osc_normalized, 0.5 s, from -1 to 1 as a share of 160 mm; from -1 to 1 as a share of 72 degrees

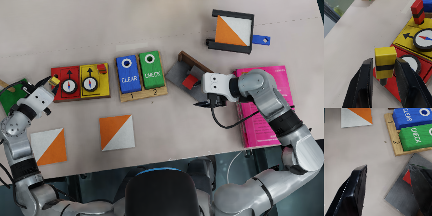R 286 -114 142, 11 75 -65, 99 -12 3, 47. L 370 273 112, 79 -47 -39, -61 -62 -50, 22. Camera 81 0 921, 22 -2 -97, -10 -100 0

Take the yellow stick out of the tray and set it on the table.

[0.000, 0.000, 0.000, 0.000, 0.000, 0.000, -0.15, -0.181, -0.083, -0.031, 0.311, -0.015, -0.311, 0.81]
